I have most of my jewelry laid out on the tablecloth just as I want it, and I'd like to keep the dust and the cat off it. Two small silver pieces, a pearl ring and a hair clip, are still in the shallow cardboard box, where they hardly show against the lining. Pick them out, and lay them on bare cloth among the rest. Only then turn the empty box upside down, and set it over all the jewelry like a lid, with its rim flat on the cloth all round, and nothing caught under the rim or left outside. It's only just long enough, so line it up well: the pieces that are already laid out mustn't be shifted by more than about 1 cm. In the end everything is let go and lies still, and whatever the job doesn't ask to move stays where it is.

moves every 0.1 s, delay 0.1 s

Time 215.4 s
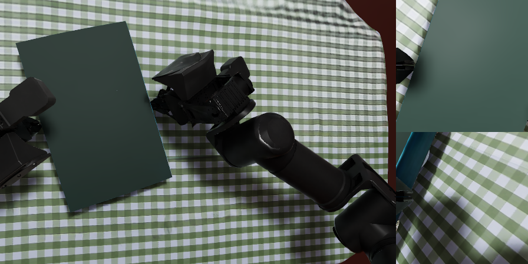C572 R541704273461592504555527421000e628646216 L481704260538591514557489419000e423604195

R489497492499497502500 L513495503501501496500
R489496493499497502500 L513495503501501496500
R489496494500498502500 L513495503501501496500
R488496493500498502500 L513495503501501497500
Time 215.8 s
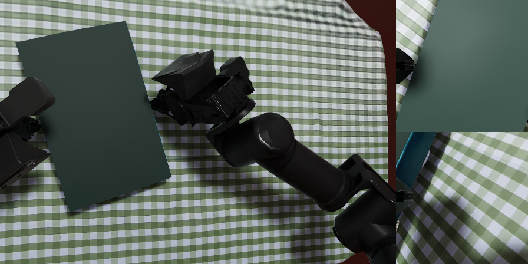C572 R541705273461592504555526421000e628646216 L481704260538591514558488419000e423604195

R488496493500497503500 L512495503501501497500
R488496493500497503500 L512495503501502497500
R489496493499498502500 L513495503501502496500
R489496493499498502500 L513495504502501496500
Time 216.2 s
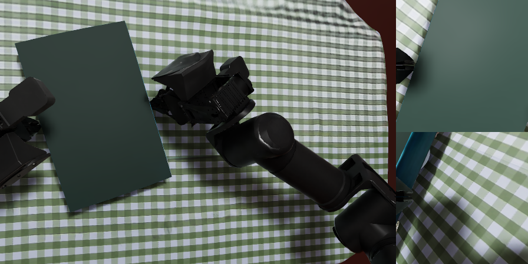C572 R541704273461592504555527421000e628646216 L481704259538591514558488419000e423604195

R488496493500498503500 L512495504502501497500
R488496493500498503500 L512495503501501497500
R488496493500497502500 L513495502501502497500
R489496493500497502500 L513495503501502497500
